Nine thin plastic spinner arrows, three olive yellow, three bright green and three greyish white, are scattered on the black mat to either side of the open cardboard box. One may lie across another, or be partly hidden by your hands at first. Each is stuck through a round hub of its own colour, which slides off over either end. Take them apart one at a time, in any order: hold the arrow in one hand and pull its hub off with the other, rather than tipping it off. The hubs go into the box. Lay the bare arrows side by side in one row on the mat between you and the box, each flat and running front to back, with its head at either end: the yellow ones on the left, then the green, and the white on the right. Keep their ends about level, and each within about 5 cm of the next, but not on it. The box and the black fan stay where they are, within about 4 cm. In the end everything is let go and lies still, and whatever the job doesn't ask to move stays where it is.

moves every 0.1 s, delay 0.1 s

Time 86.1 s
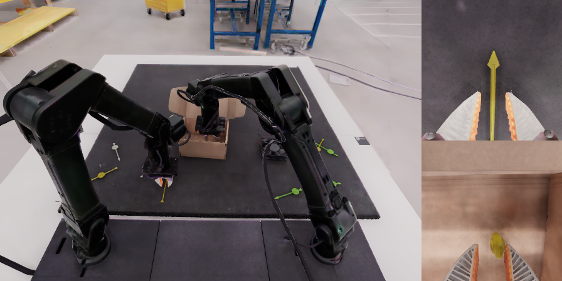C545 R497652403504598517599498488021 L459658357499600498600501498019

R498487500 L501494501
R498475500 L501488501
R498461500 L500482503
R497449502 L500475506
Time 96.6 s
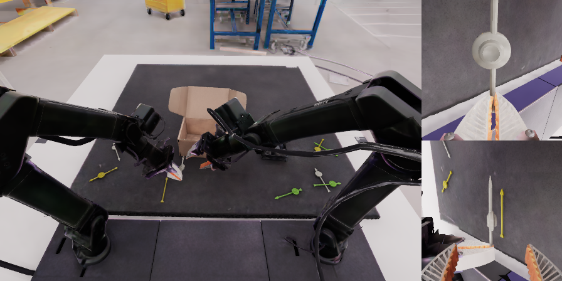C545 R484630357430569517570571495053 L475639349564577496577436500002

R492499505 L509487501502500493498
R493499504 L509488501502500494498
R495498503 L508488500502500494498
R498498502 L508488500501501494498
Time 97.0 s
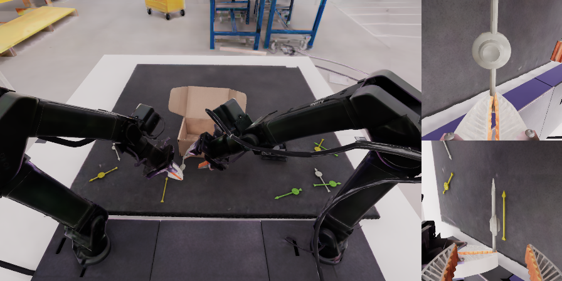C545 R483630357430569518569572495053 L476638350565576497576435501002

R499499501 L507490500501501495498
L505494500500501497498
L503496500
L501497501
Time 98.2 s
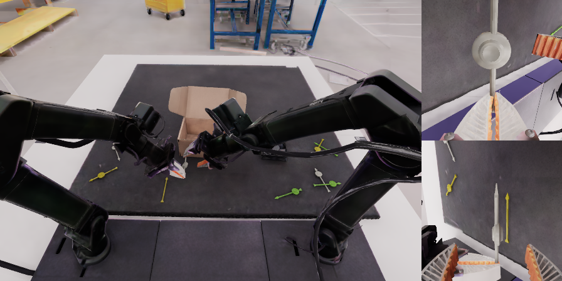C545 R482629358429568519568573495053 L478636349568573496573431500002

hold
hold
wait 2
R498503501
R494506502
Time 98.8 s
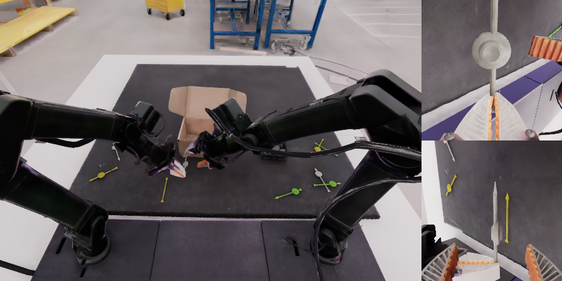C545 R482630358429568519568573495053 L478636350569573497573431499002

R491509504
R489508505
R489505506502500501500
R491500506503500502500
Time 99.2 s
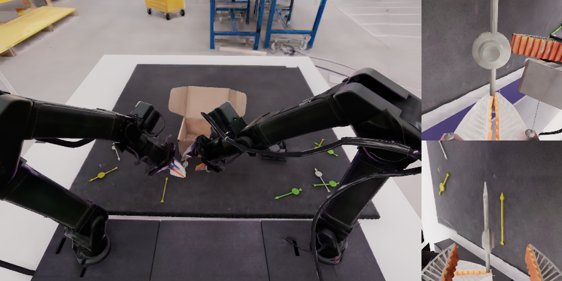C545 R480634358430570517570571495053 L478636350569573497573431499002

R493499505503500502500
R493501504502501502500
R493503504
R493504503
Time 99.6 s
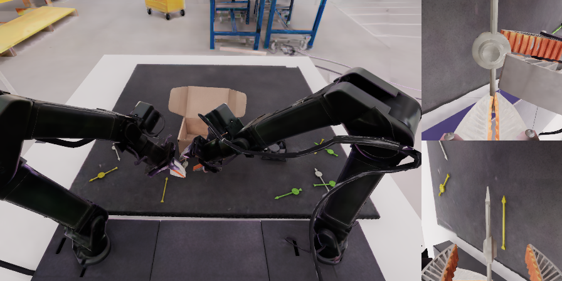C545 R479635359430569518570571496053 L478636350569573497573431499002

R493503504
R494500504
R496498503
R497497502
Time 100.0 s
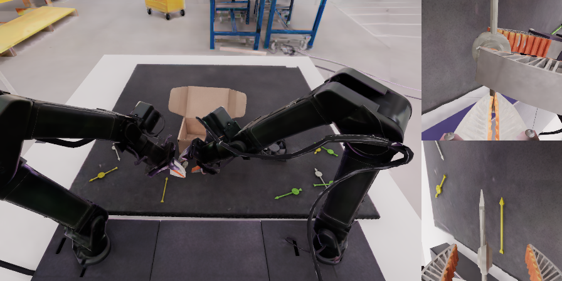C545 R477637359431570518570571495053 L478636350569573497573431500002

R497497502
R497497502
R498497501
R498498501
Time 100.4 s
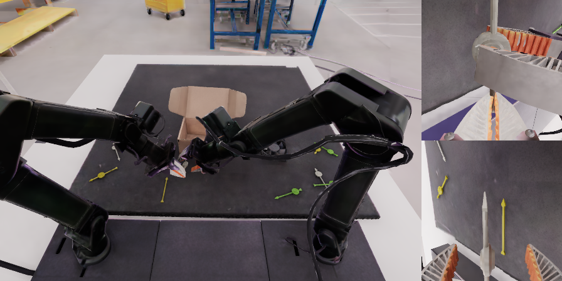C545 R477637359430569519570572496053 L478636350569573496573431500002

R499498501
hold
hold
hold
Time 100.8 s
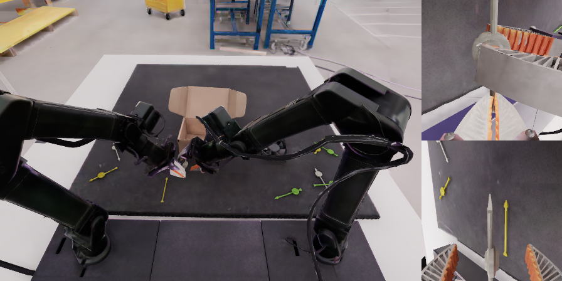C545 R477636360430568519569572496053 L478636350569573496573431500002

R500500500500500500460
R500500500500500500460
R500500500500500500466
R500501500500500500486
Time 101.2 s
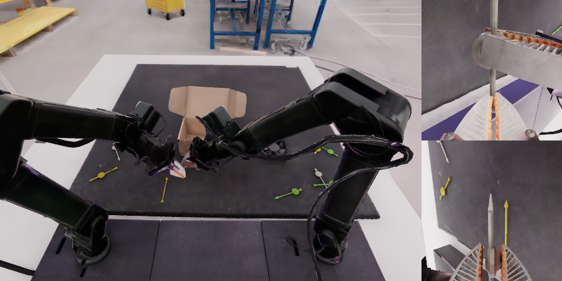C545 R476636360429568519569573496012 L478636350568573496573431500002

R501501500500500500492
R501501500500500500492
R501501500500500499492
hold
R501501508
R501501516
R502501529
R503500538 L502498498
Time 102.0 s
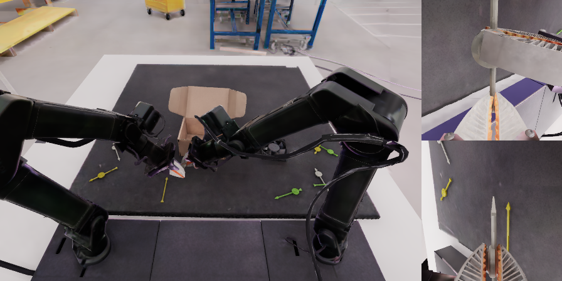C545 R475636361429568519569573496009 L477636350567574498574433500002

R504499544 L503497497
R504499541 L503497496
R507500536500497496492 L503498497
R509499535500498492492 L502498497
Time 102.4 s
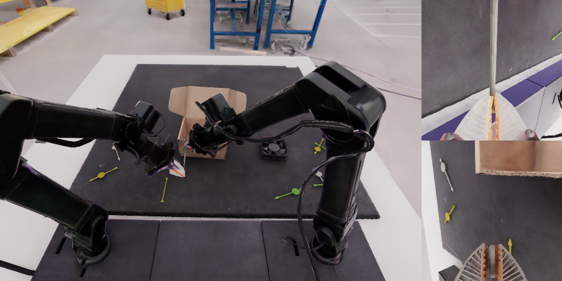C545 R475636376430568523568573494009 L477636350568573498574432500002

R515499529500500485492 L506502497500500503498
R521503522499501478492 L510506496501500508498
R527508518499503472492 L516511496501499515498
R532512518498505469492 L517515501502496521498
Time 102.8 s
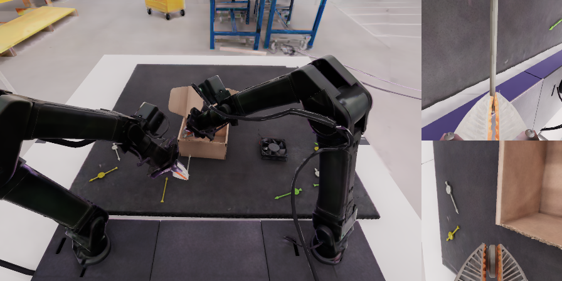C545 R475630388435571527573568497009 L481636347567574493574433496002

R536515517498506467492 L517518505503493525498
R539515517498506466492 L514521506503491527498
R540516516498506465492 L512521507504490528498
R540515516498506465492 L510522507504489529498
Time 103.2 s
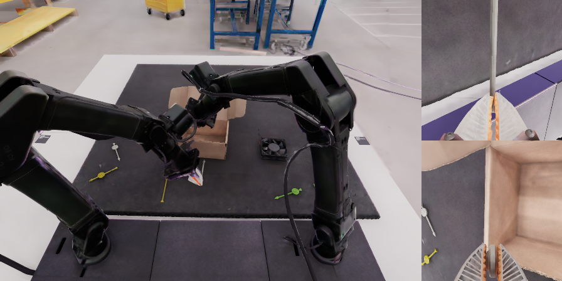C545 R478628398455583533587549494009 L491639344552585492584447491002

R540518515497505464492 L509521506504490529498
R541521515496505464492 L508521505505490529498
R539532512494503465492 L507521504505490530498
R538541509492502467492 L505522503505491530498
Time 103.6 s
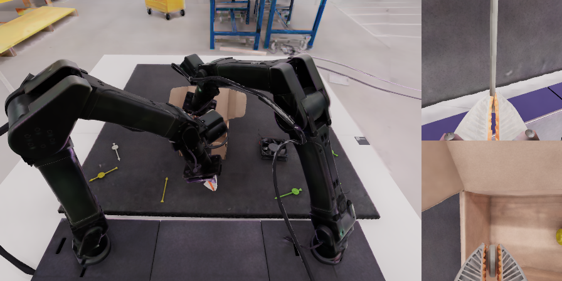C545 R483629407479590538596527489009 L500643343532594493594467491002

R534547501491501473492 L501524504505491528498
R530544496492500479492 L494525505506492525498
R526535493493500484492 L489524505506493522498
R522522494495499488492 L486517506505494517498
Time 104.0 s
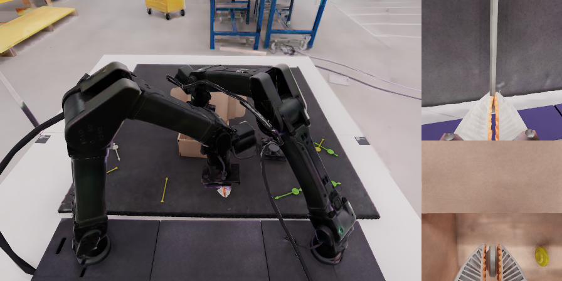C545 R486641411497594535599508487009 L507650342513599494599486493002

R520521494495499490492 L485515507505494513498
R518522494495499491492 L485515507505495511498
R518525492495499491492 L486516507505495510498
R518527492495500491492 L487517507505496509498
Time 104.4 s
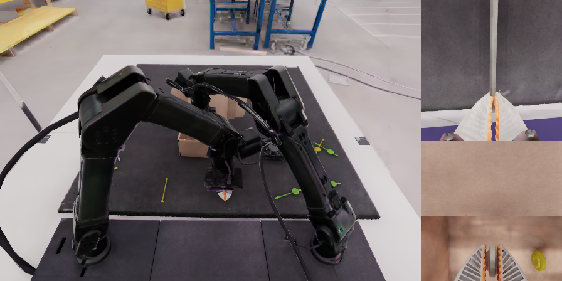C545 R487643411499594535599506487009 L507653341507600494600493495002

R518527493495500492492 L488515507506496508498
R517525495496500493492 L490515508506497507498
R516525495496500493492 L490516508506497507498
R515524494496499493492 L491516508506497507498
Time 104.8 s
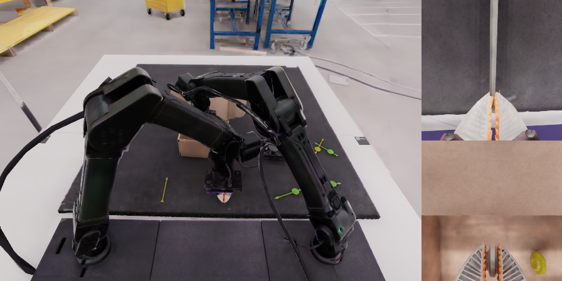C545 R488647410500594534599504487009 L506655341504600494600495495002

R515522495496499493492 L491514508506497506498
R516519494496500493492 L491511508506497506498
R516517494496500493492 L491509509506496505498
R516516494496500493492 L491509509506496505498
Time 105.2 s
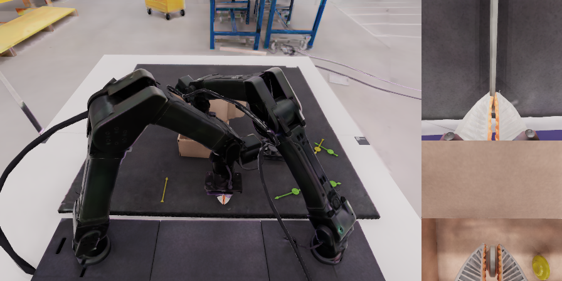C545 R488648410500594534599504487009 L506657341503600493600496495002

R516516494496500493492 L491509509506497505498
R516516494496500493492 L490509509506497506498
R514514494496499494492 L491508507505497505498
R510510494497499495492 L492506505504498504498
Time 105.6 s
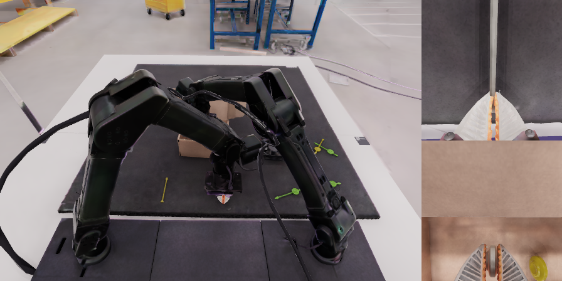C545 R489651409503595532599502487009 L506658342502600496600498496002

R508504496498500497492 L494504503503499503498
R505500498 L496502501
R504499499 L498501500
R503499500 L499501499
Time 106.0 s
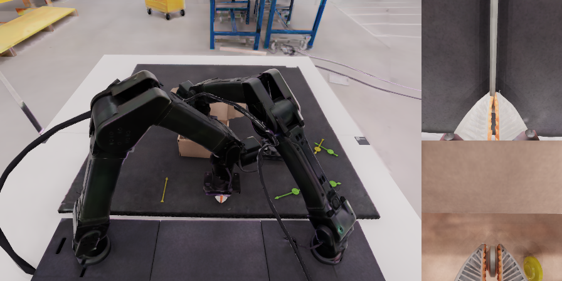C545 R490653409505595531599499488009 L504659343499600499600501498002

R502499499
R502499499
R501499498
hold
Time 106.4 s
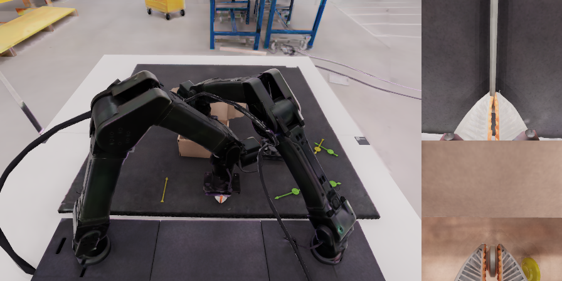C545 R491653409505595531599499488009 L504659343499600499600501498002

hold
hold
hold
hold
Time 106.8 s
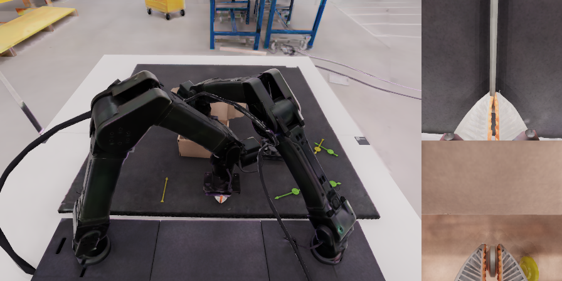C545 R491653409505595531599498488009 L504659343499600499600501498002

R499499500500500500514 L500500499499500500518
R499498500500500500514 L500500499499500500518
R499498500500500500511 L500500499499500500513
R499498501 L500499499
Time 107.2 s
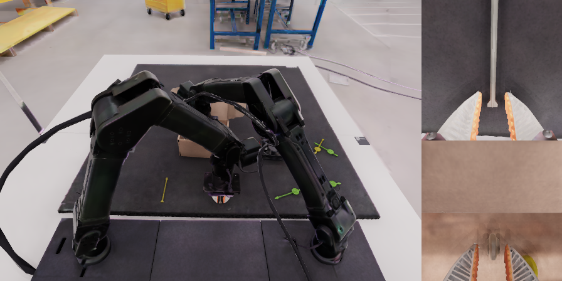C545 R491653408506595530599498488021 L504659343499600499600501498018

R498490502
R498483502
R498469503 L499488500
R496458504 L498476501
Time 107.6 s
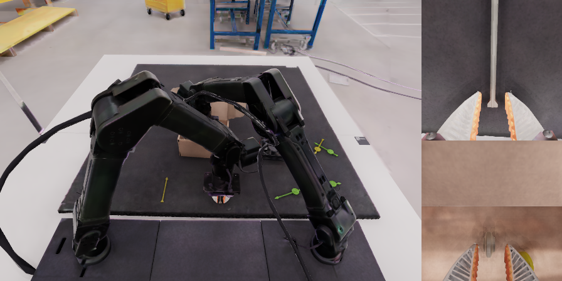C545 R492652408507595529599496488022 L504659343499600499600501498019

R497450503502500502500 L487471507500498500500
R499447501 L478465514501496499500
R504448496502500503500 L470468520501494497500
R507447492502499505500 L460476524501493498500
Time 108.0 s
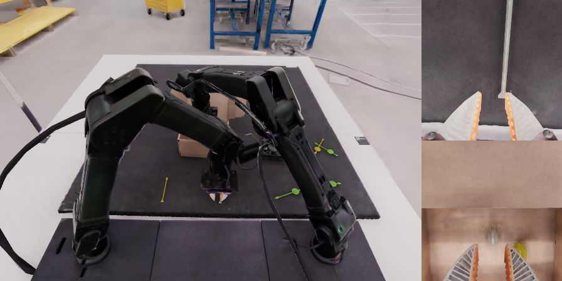C545 R491642409507595529599496488022 L501655344498600499600502500019

R511450488502499508500 L455485522500494500500
R514456485501499511500 L457489519499495501500
R516467482500498513500 L460488520500495500500
R513474483501498515500 L460487521501495499500
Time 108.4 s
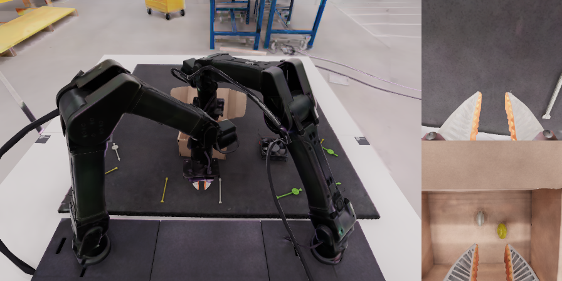C545 R497632404505596528599499487022 L488653352497600498600503510019

R508477485502497517500 L459487521501496498500
R503475488504497519500 L460487521501496498500
R500474489506496521500 L461487521501496498500
R500473489506496522500 L462488521501496498500
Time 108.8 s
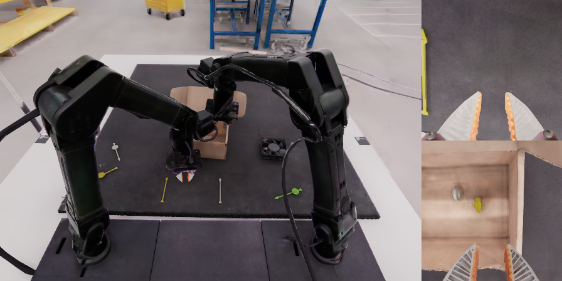C545 R505630395498597523599506486022 L475652359497600498598503518019

R497474487506496522500 L461489520501496498500
R494474487506496523500 L461489519501496498500
R490476484506495523500 L461489519501497498500
R487477482505495524500 L461488519501497498500
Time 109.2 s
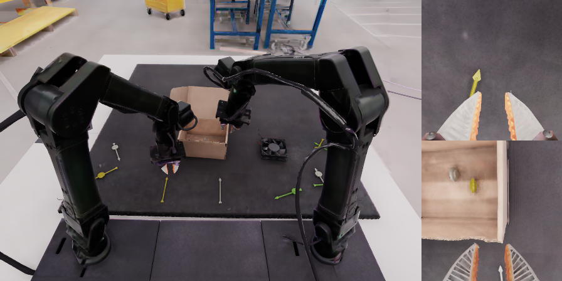C545 R511627388485596523597519486022 L462651366498600498596503526019

R482478481505495524500 L461488518501497498500
R479479481505495524500 L462488518501497498500
R474480482505495524500 L463487519502497499500
R471480482505496524500 L464486521502497498500
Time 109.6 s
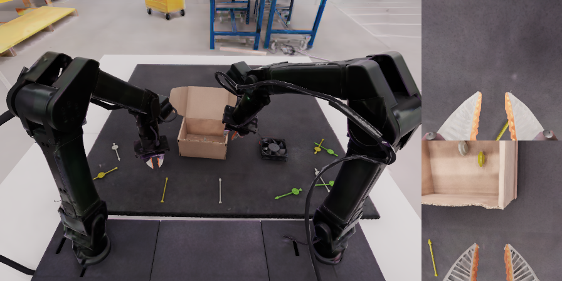C545 R511626379471593521594532488022 L449651372498600497594503533019

R467481483505497523500 L464486524502496498500
R465481482505497523500 L463487526502496499500
R462480481505496523500 L463490524500496499500
R462480481504497523500 L463493521499497499500
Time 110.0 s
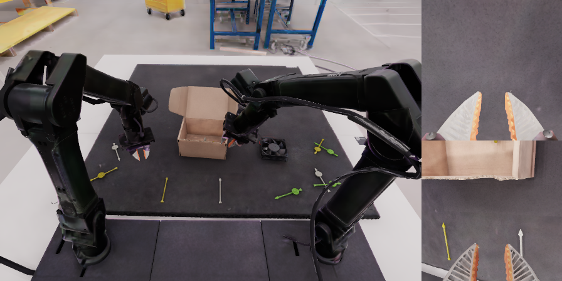C545 R507627371459589520589544489022 L437649379499600499591502541019

R462479482504497522500 L462493520499497499500
R462479482504497522500 L462492520500496499500
R468478489505497519500 L474492514
R470478490505497519500 L477492513500498499500
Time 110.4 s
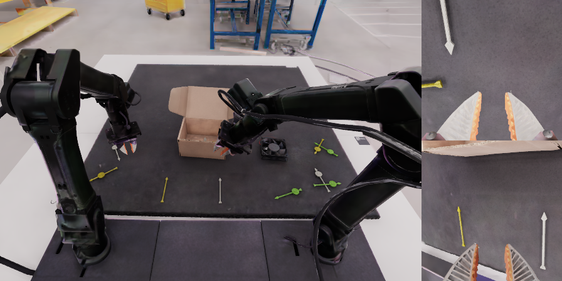C545 R501628364449584519584553490022 L424649386499600499588502547019

R471477491505498519500 L478493512499499499500
R471479488504497518500 L476493514499498499500
R474477492504497516500 L481493509
R476476495504497516500 L485493506500499499500
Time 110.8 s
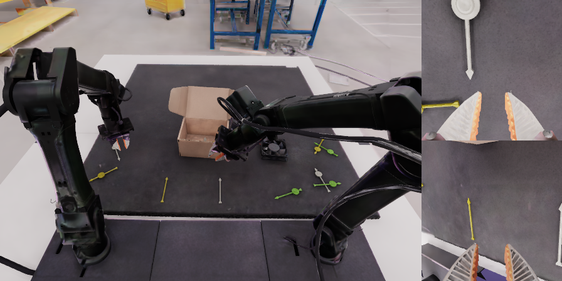C545 R498629360443580519580559490022 L418648390499600499587502550019

R478477495504497515500 L488493505500499498500
R478478493504497514500 L486493507
R478478493504496514500 L487494508
R479478493504496514500 L489494507500499499500
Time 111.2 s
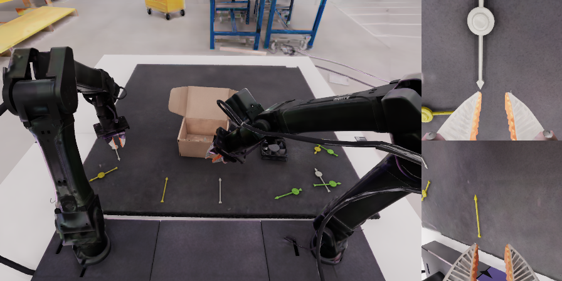C545 R496628358440578519578562490022 L414648391499600499586502551019

R481478494504497514500 L490494506
R480478494504497513500 L490493505500499499500
R480477494504496513500 L488493505
R481477496504496513500 L491494504
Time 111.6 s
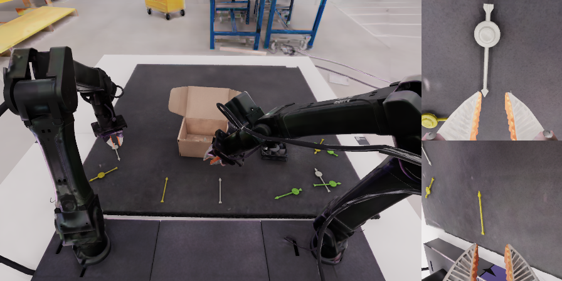C545 R494629357438576519576564490022 L412648393499600499585502552019

R484478497504497512500 L494494503
R484478497504497511500 L496494502
R485478497504496511500 L496494502
R485478498504496511500 L496494502
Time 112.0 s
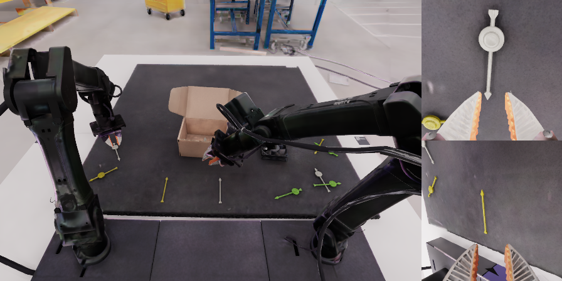C545 R494628356437575519575565490022 L411648393499600498585502553019

R485478498504496511500 L496494502
R487481499504497509500 L497495502
R490487500503498507500 L499497500
R494493500502499504500
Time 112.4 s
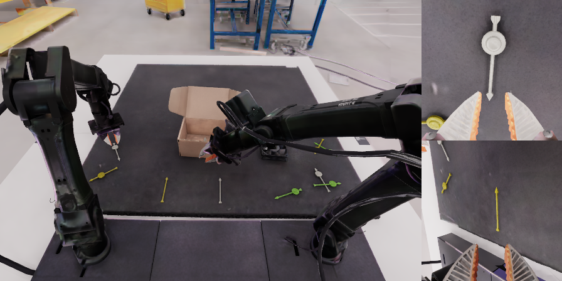C545 R491624356431570519571571494022 L410646394499600499585502553019

R498498501
hold
hold
hold
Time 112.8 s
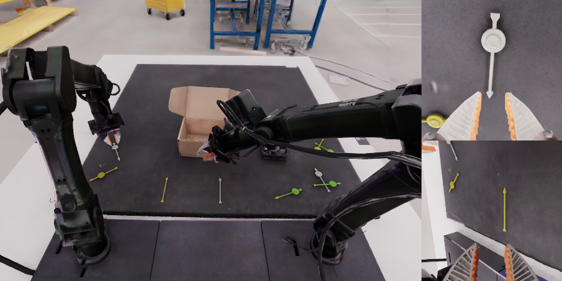C545 R489623356429568519568573495022 L410646393500600498585501552019

hold
L500506499500501500513
L501512496500503500513
L501520494500504500506
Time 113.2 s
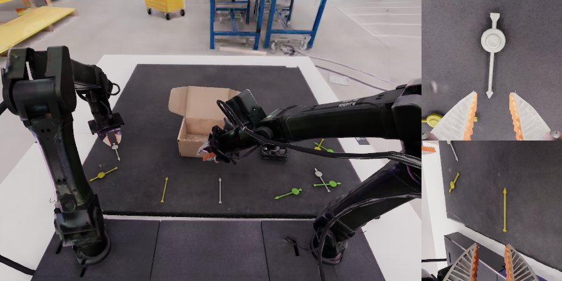C545 R489623356429568519568573495022 L410646393500600498585501552028

L502526493500505500500
L501527497501504500500
L501520502503503500500
L500517504504502500500
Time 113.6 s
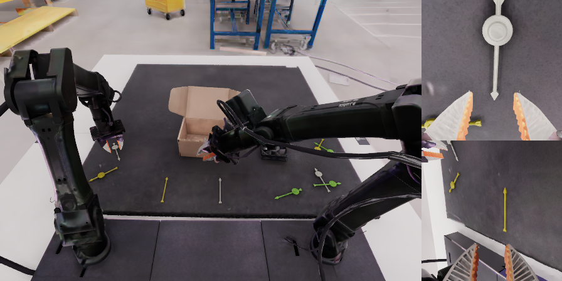C545 R489623356429568519568573495022 L410652390500600495587502549031

L500515504504501500500
L500516504503501501500
L500516503
L500516502
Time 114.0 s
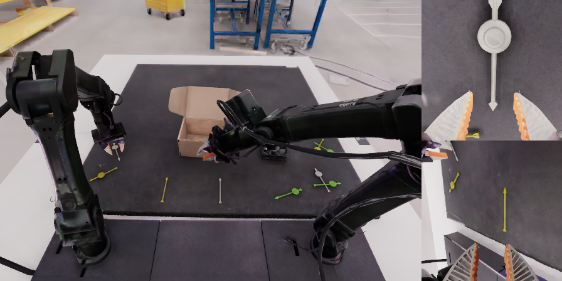C545 R489623356429568519568573495022 L410655391500600496588501548031

L500516501
L500515501
L500512502
L500509502
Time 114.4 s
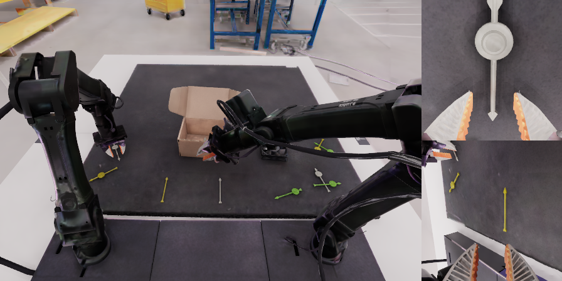C545 R489623356429568519568573495022 L410658391500600496588501548031

L500507502
L500506501
L500506501
L500505500
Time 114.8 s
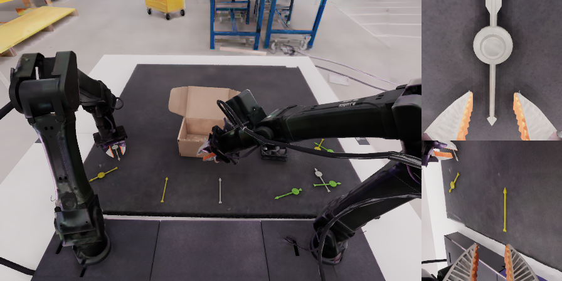C545 R489623356429568519568573495022 L410659391500600497588501548031

L500503501
hold
hold
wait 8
R500500499499500500532 L500504499500500500469
